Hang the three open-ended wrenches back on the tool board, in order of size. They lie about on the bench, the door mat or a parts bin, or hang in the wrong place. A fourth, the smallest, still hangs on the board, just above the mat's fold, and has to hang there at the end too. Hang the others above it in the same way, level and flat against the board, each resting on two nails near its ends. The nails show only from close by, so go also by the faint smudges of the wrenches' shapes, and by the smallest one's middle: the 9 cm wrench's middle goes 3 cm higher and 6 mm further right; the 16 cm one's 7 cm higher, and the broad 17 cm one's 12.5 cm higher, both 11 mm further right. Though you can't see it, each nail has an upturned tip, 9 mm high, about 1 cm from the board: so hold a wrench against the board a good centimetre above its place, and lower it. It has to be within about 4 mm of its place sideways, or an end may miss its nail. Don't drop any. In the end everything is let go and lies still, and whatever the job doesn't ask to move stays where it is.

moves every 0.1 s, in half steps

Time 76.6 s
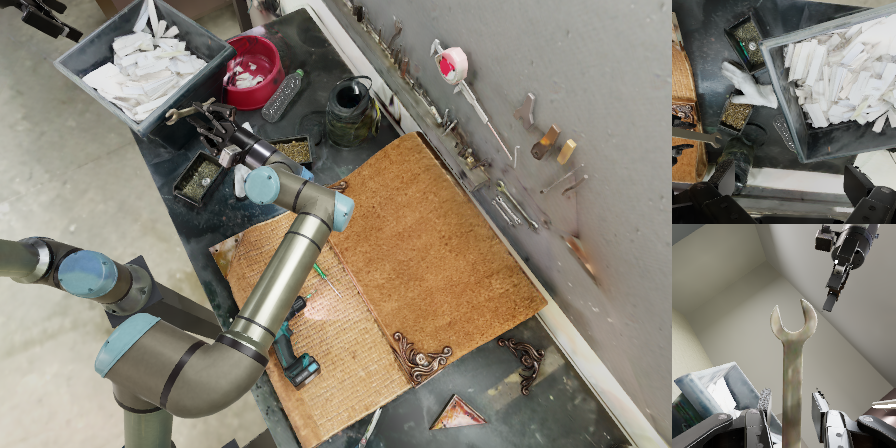C570 R412703396418486556544422544037 L361662418540588525443503582088

R565484526509520505490
R604476538513534506490
R642478549515544507490
R679476552517556504490
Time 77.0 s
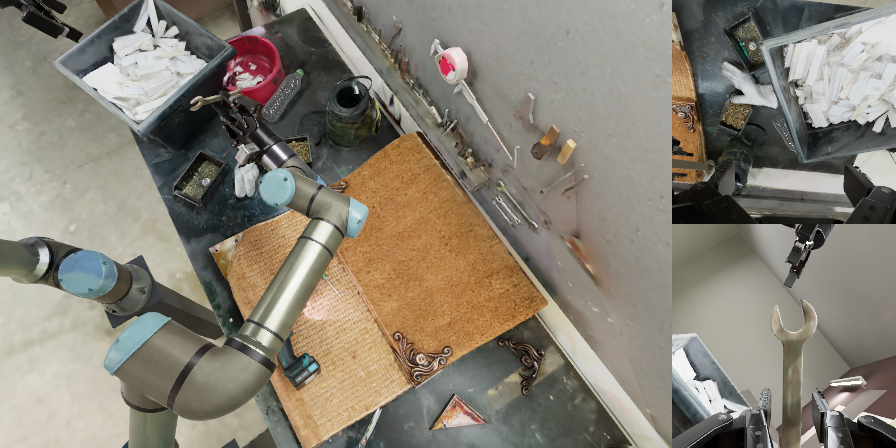C570 R431698403433478571554420527037 L361662418540588525443503582088

R714480551516566503490
R744488540516574500490
R774498523511582496490
R797510500506588490490
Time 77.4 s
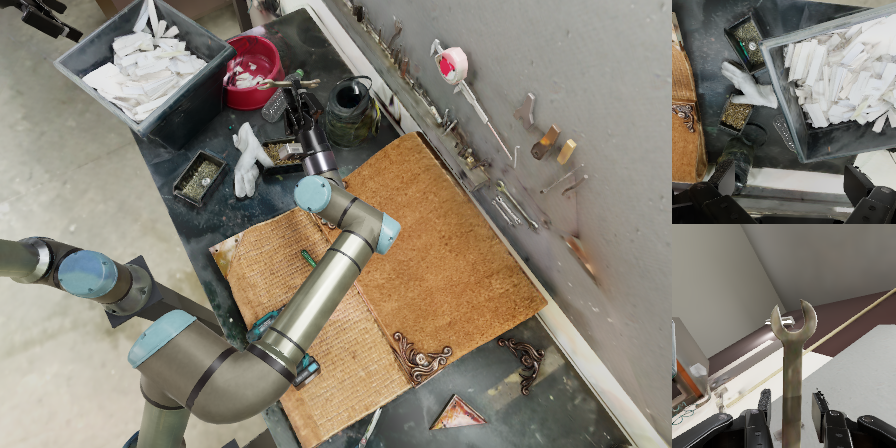C570 R477696409472471591558419492037 L361662418540588525443503582088

R813524474498592487490
R816536446492594485490
R702528456492560491490
R695536437486560488490
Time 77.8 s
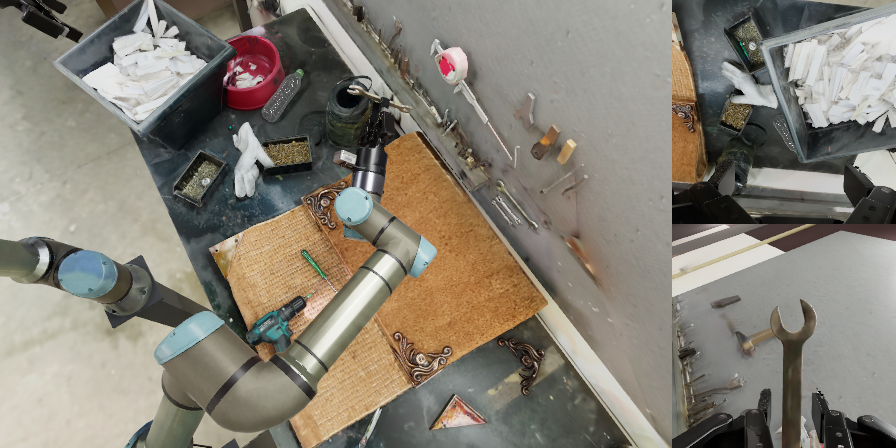C570 R525700401518475595541414469037 L361662418540588525443503582088

R713546410480566486490
R688542421483558489490
R670544408479554490490
R672550387474558491490
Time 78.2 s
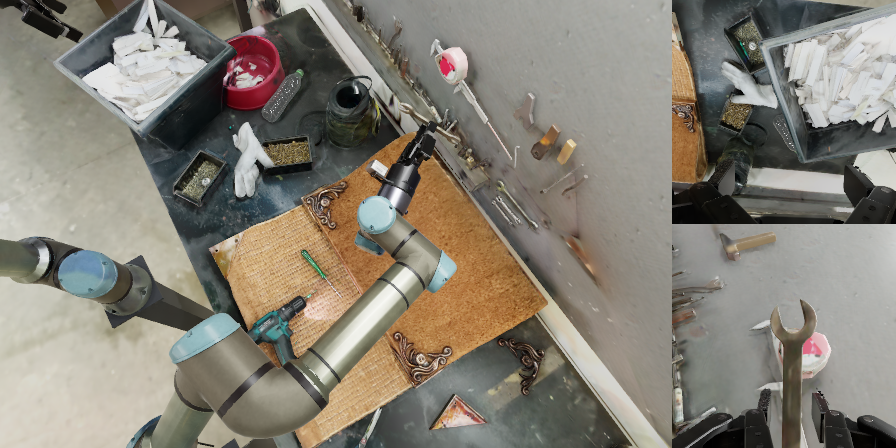C570 R558707385550483585522408468037 L361662418540588525443503582088

R719564337462574486490
R683560340464564490490
R648554353465554494490
R613544373470546495490
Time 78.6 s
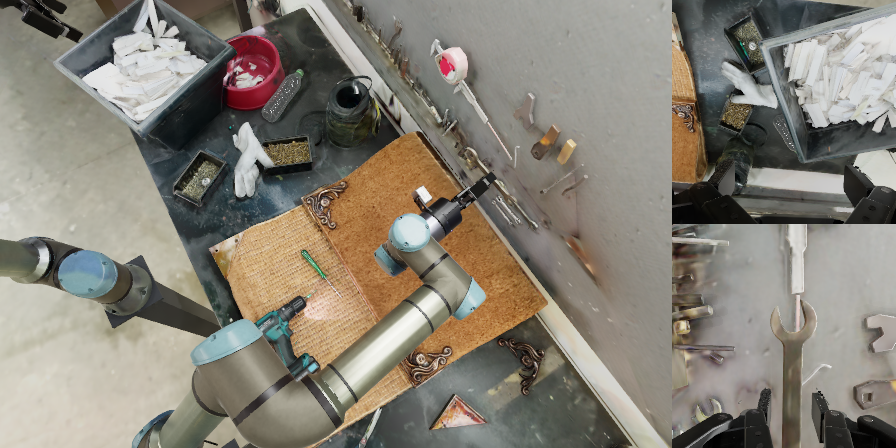C570 R591716357579495561507401484037 L361662418540588525443503582088

R579534404476534498490
R546522439484520500490
R521514476494508500490
R507508495
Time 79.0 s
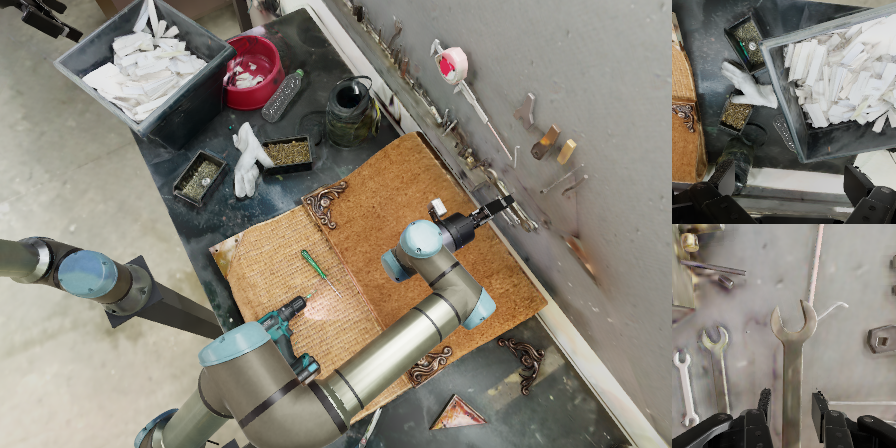C570 R599719346586500551504400492037 L361662418540588525443503582088

R502506501
R500508500
R500508500
R502506501
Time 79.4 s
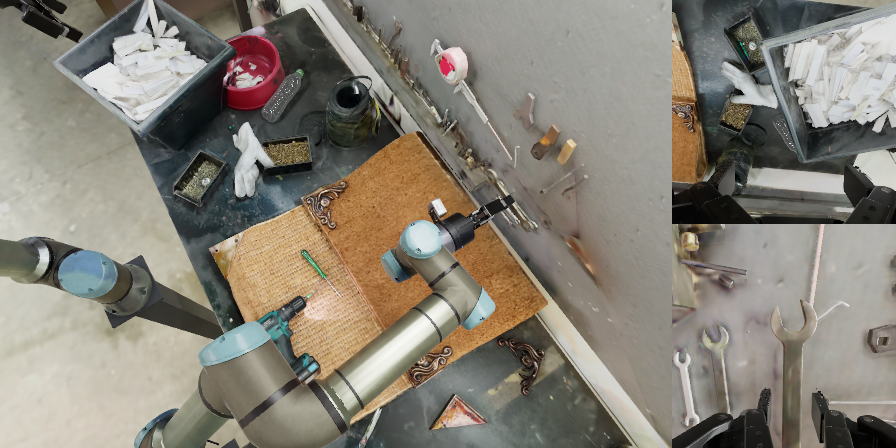C570 R599720346586500551504400492037 L361662418540588525443503582088

R502504501
hold
hold
hold
R509498505
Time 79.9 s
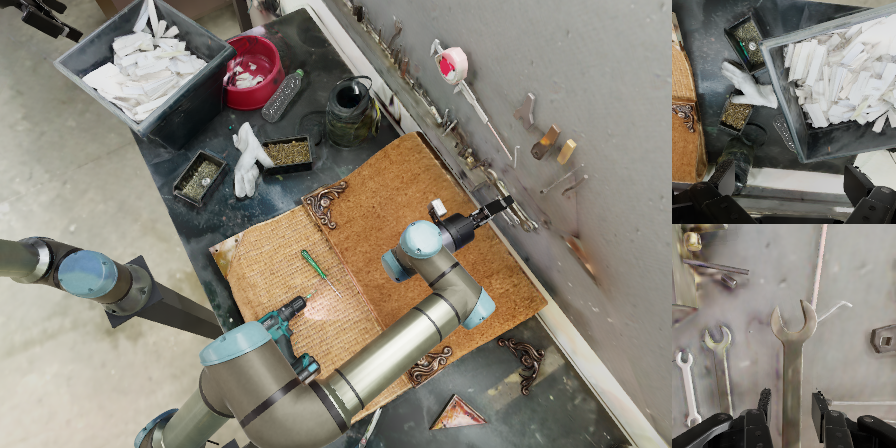C570 R599720346586500551504400492037 L361662418540588525443503582088

R530502515
R556508524497500500490
R570514528
R566514524
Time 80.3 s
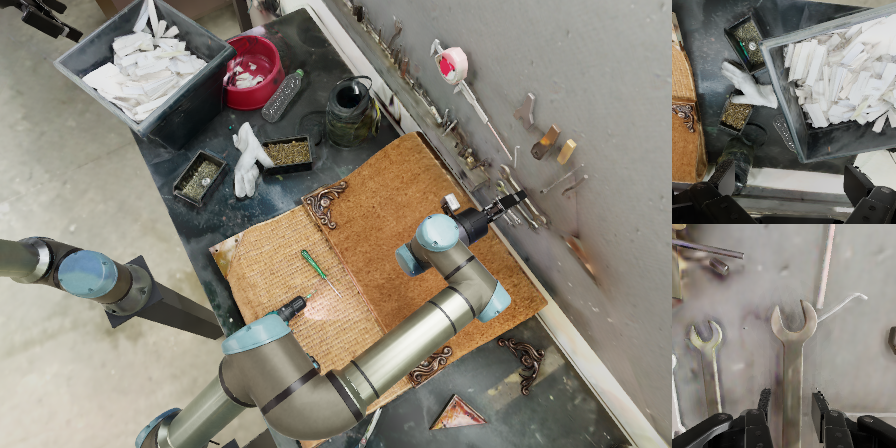C570 R607720350586500551504400493037 L361662418540588525443503582088

R545514518
R520508507
R506506502
hold
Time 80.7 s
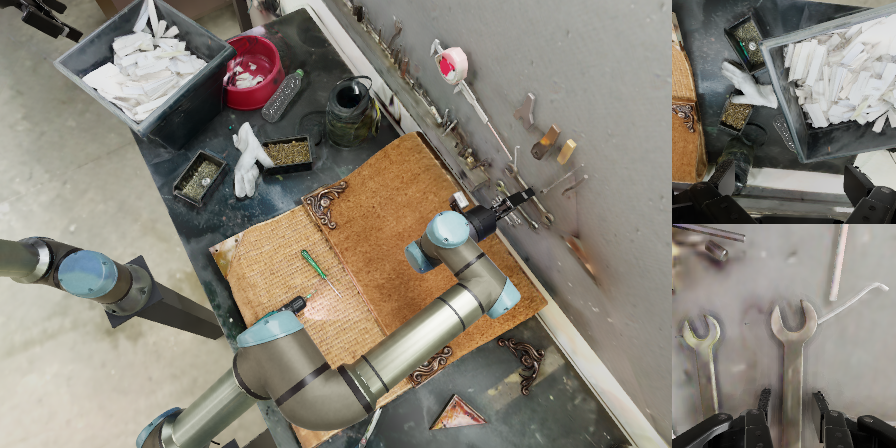C570 R613722352586500551504400493037 L361662418540588525443503582088

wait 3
R502502501
hold
R503502503
R500500500
hold
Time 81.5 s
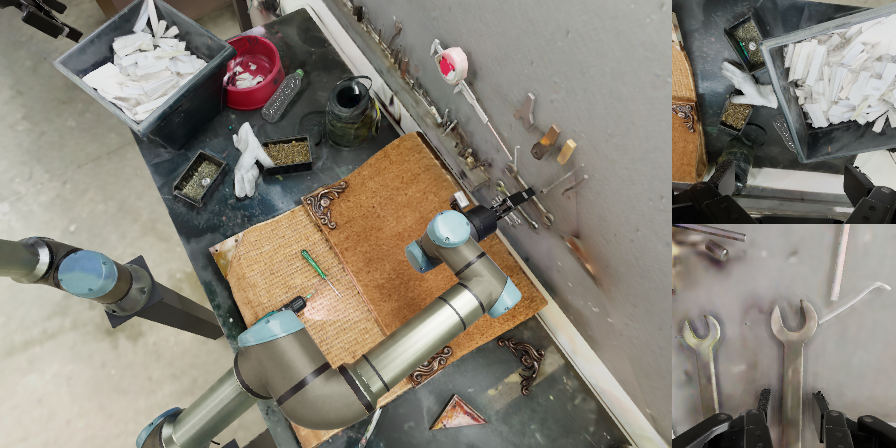C570 R613722352586500551504400494037 L361662418540588525443503582088

R498500499
R498496499
R498496499
R498494499
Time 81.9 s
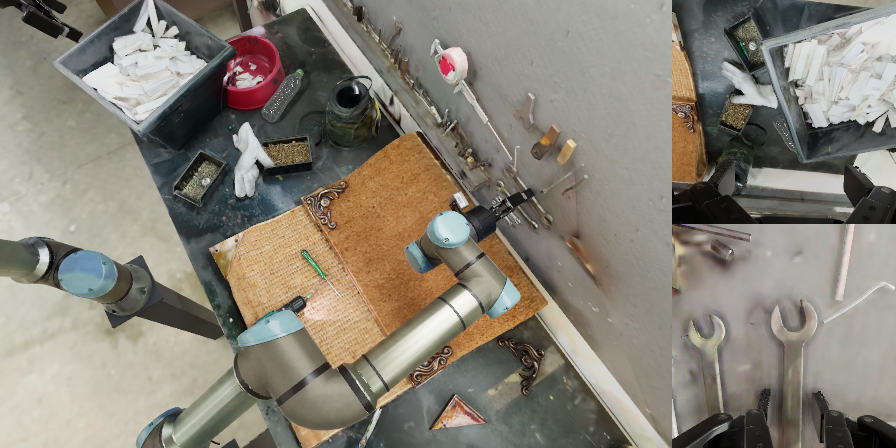C570 R613723352586501551504400494037 L361662418540588525443503582088

R498494499
R498494499
R500496500
hold
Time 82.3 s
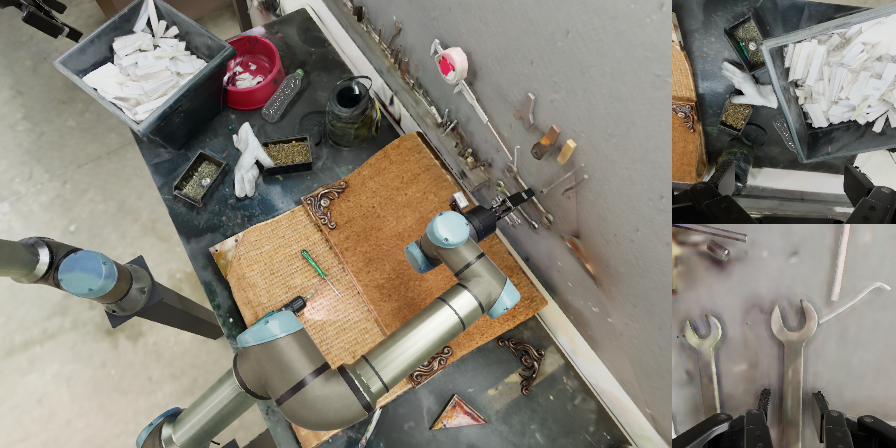C570 R613722352586500551504400493037 L361662418540588525443503582088

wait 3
R500504500
R498504499
R500504500
R500504500
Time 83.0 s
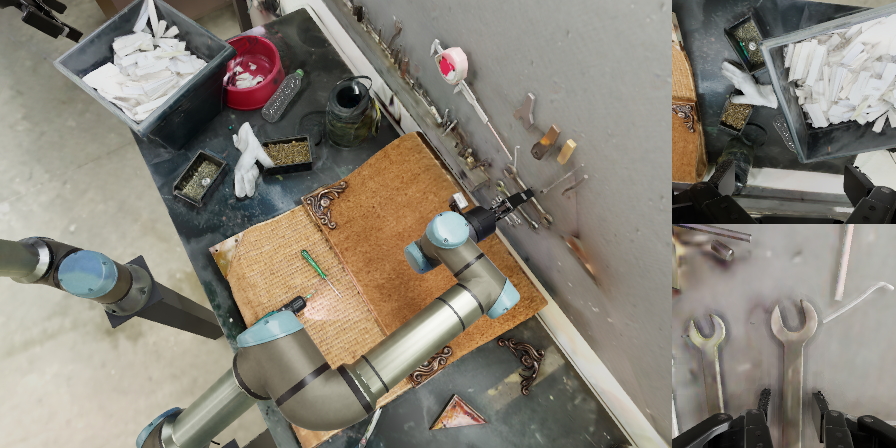C570 R613723352586500551504400493037 L361662418540588525443503582088

R500502500
R500508500
R500508500
R500504500
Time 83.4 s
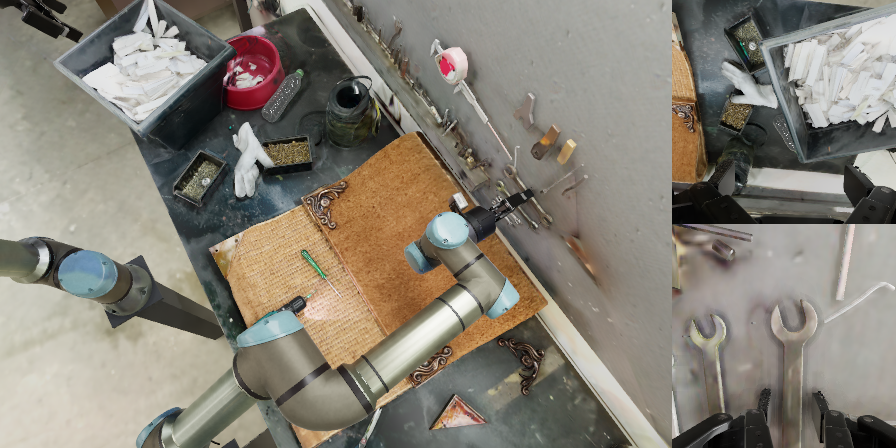C570 R613723352586500551504400493037 L361662418540588525443503582088

R499506502
R499504502
R500504500
R500506500
R500508500
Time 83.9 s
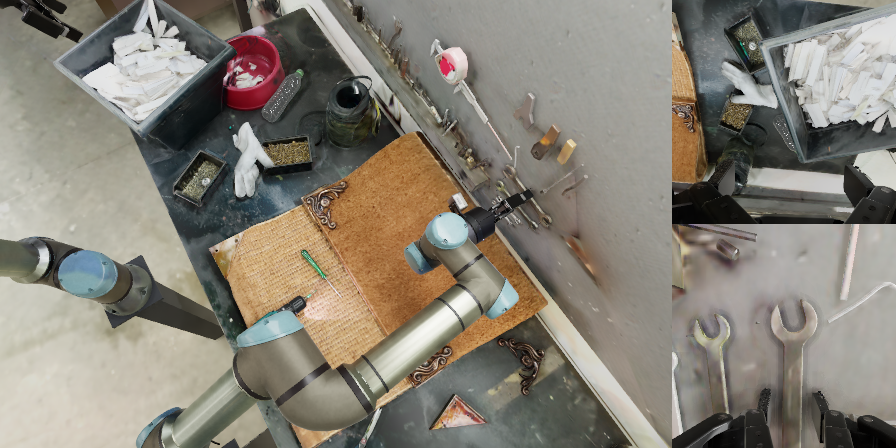C570 R613724352586500551504400493037 L361662418540588525443503582088

R499506502
R499508502
R500506500
R500508500
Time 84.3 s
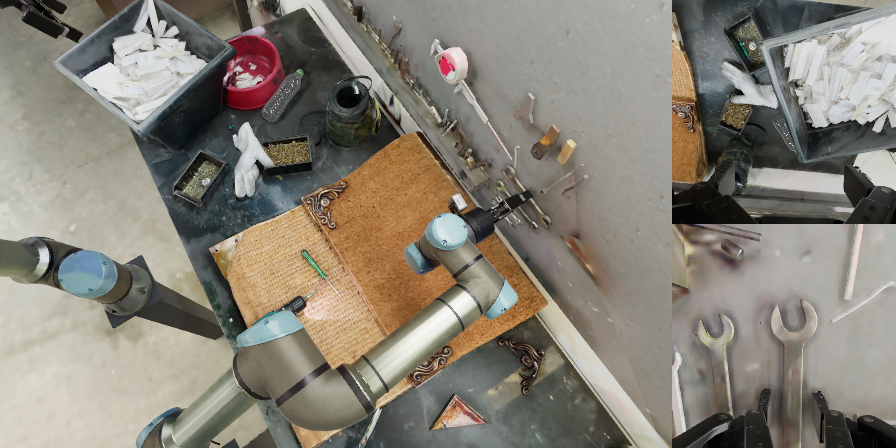C570 R613725352586500551504400493037 L361662418540588525443503582088

R500506500
R500506500
R500506500
R500506500
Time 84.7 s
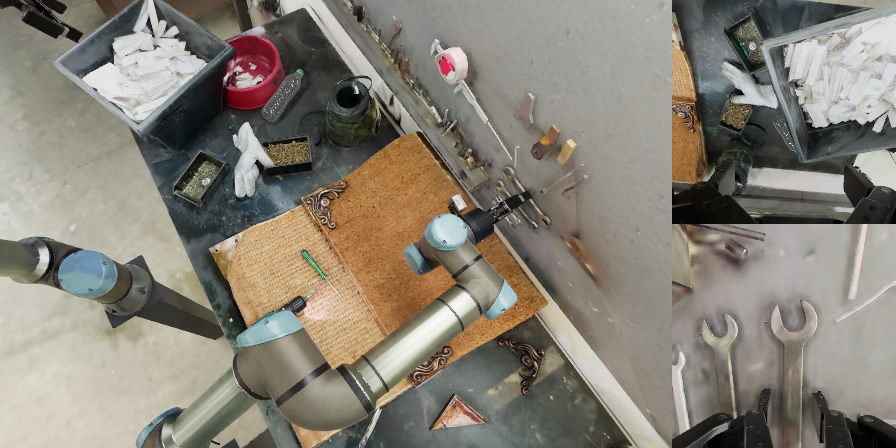C570 R613726352586500551504400493037 L361662418540588525443503582088

R499506502
R500506500
R500508500
R500508500
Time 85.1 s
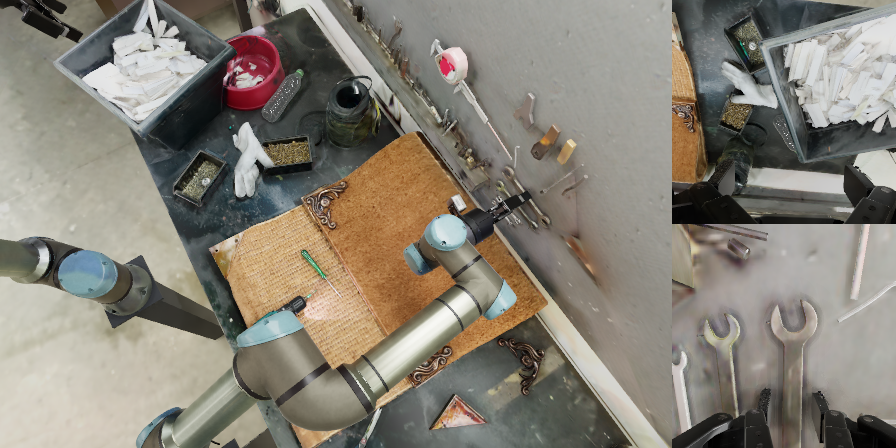C570 R613726352586500551504400493037 L361662418540588525443503582088

R500508500
R500500500
hold
hold
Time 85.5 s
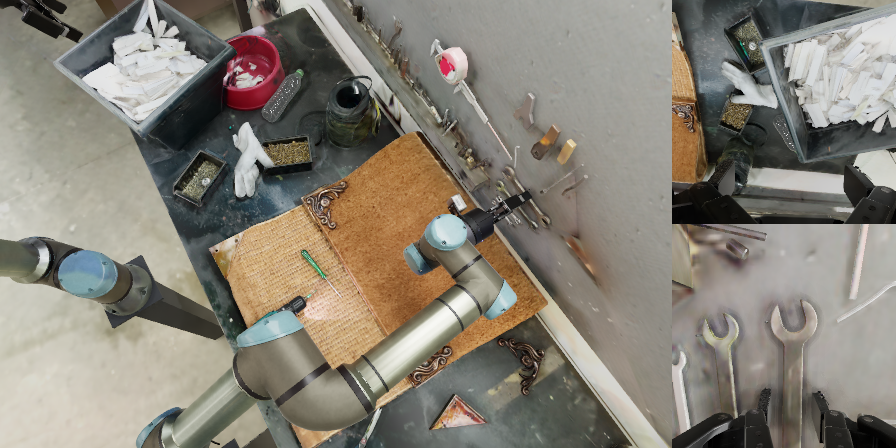C570 R613726352586500551504400493037 L361662418540588525443503582088

hold
R500502500501500498514
R500500500501500498512
R500500500500500500512
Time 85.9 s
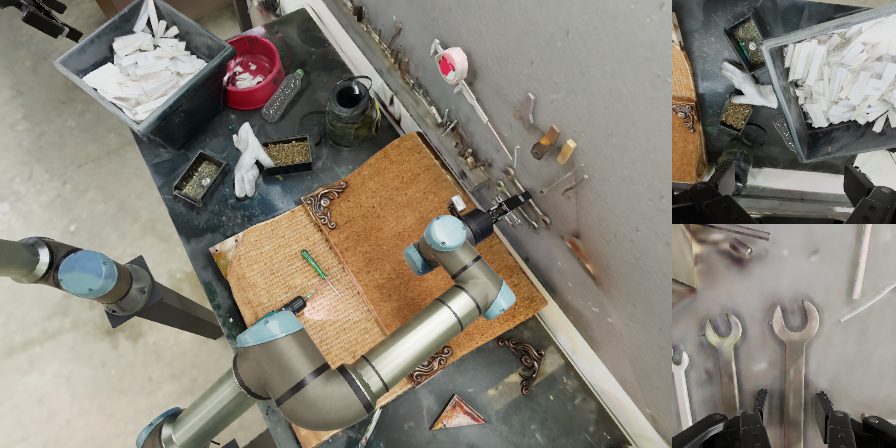C570 R613727352586499551504400493046 L361662418540588525443503582088

R500494500500500500506
R498494499
R494500498
R485496490
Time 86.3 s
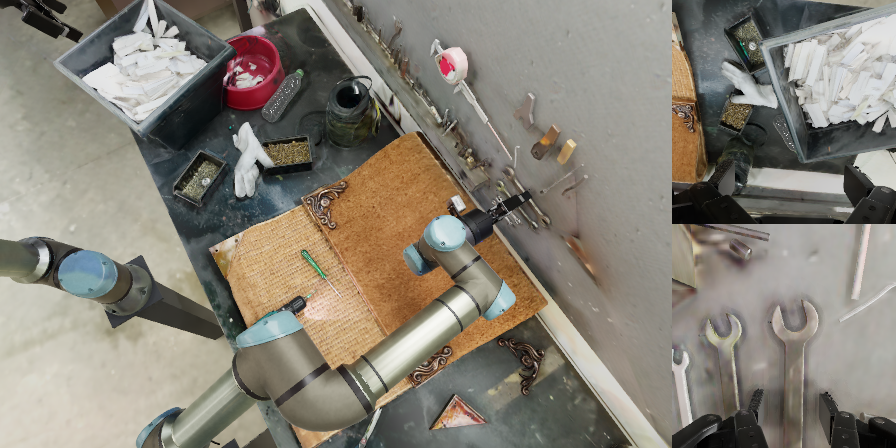C570 R612727352586500551504400493049 L361662418540588525443503582088

R476492485
R481494489
R457470477492500512500
R430444462486500522500
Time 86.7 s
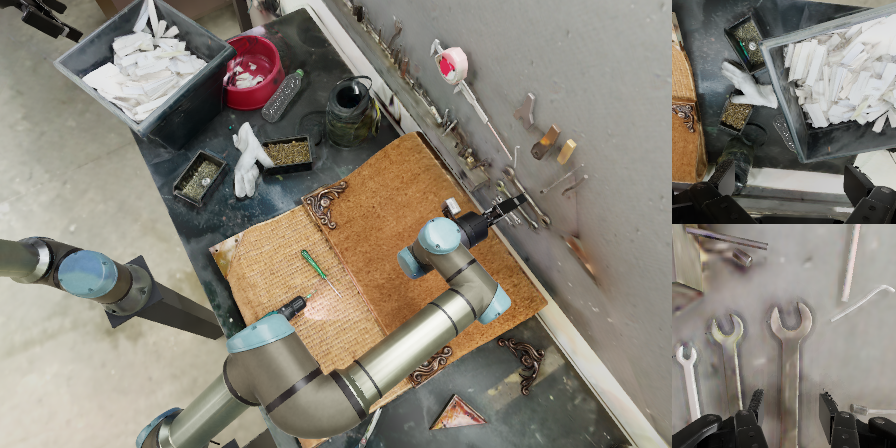C570 R607724348586504551508400496049 L361662418540588525443503582088

R405422445481500531539
R406424444483500530539
R408424445481500531538
R406422444483500530525
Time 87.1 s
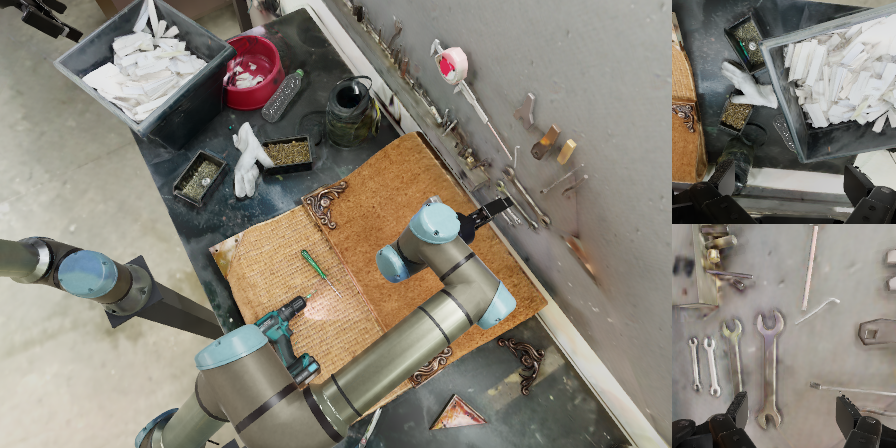C570 R589711338583528549527404507080 L361662418540588525443503582088

R439448467489500519514
R473476485496500507500
hold
hold
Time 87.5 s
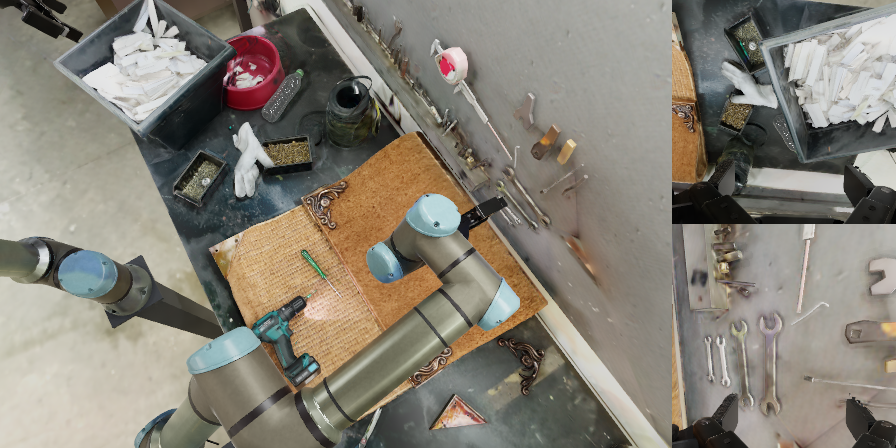C570 R584706335581534548533406510088 L361662418540588525443503582088

hold
hold
hold
hold
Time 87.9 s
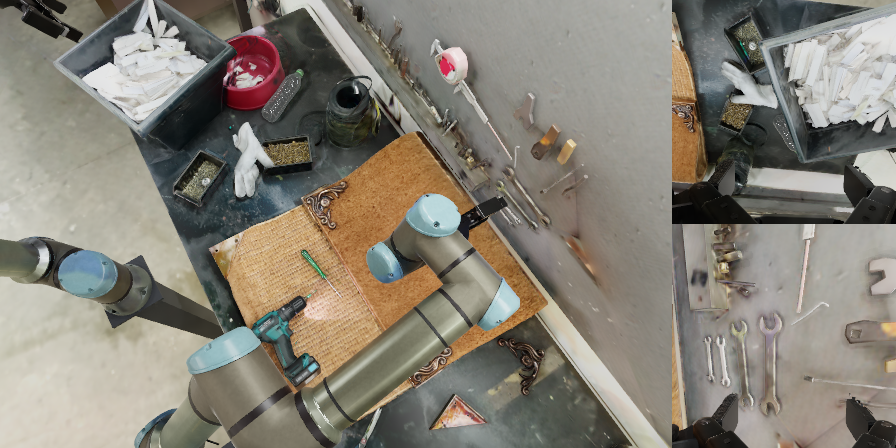C570 R584706335581534548533406510088 L361662418540588525443503582088

hold
hold
hold
hold
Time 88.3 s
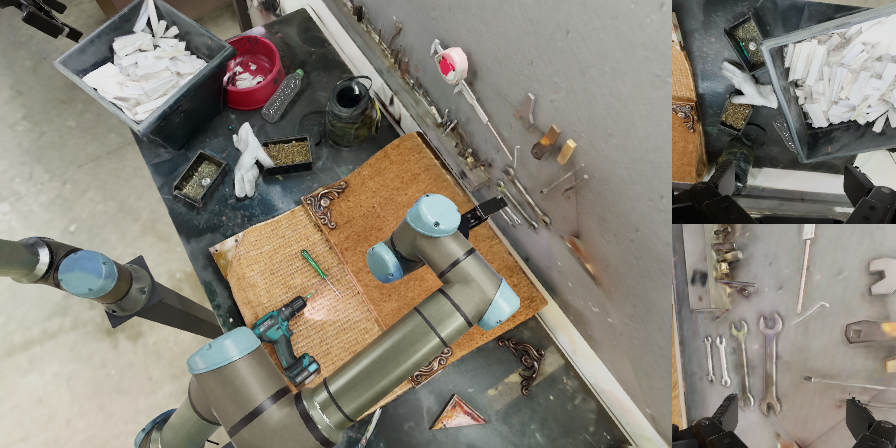C570 R584706335581534548533406510088 L361662418540588525443503582088

hold
hold
hold
hold
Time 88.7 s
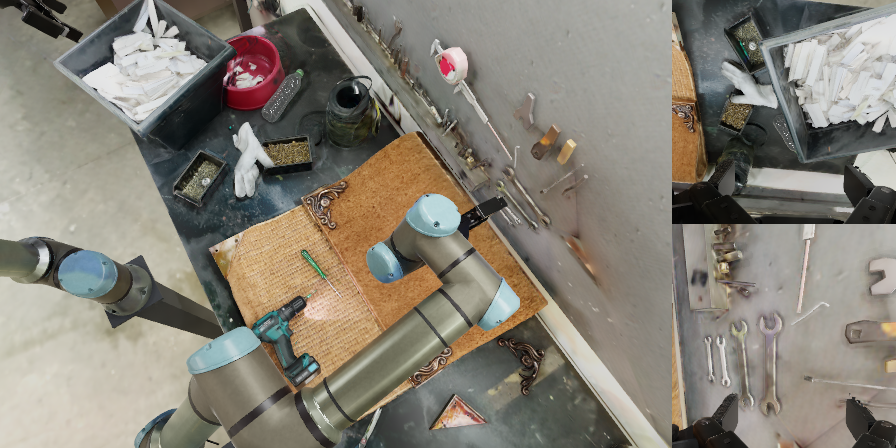C570 R584706335581534548533406510088 L361662418540588525443503582088

done
